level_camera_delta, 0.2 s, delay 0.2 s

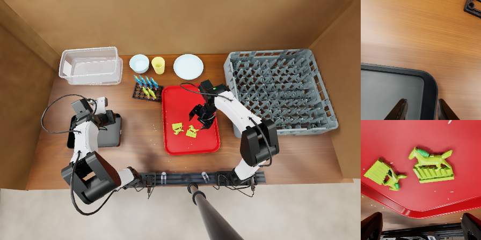R 82 791 237, -36 90 -26, 79 14 -60, 67. L -350 796 279, 6 87 49, 97 -16 16, 27. Camera 895, 0 95 31, 100 0 0

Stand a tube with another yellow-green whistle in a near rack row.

R483537469514469476501 L429480489471480500501
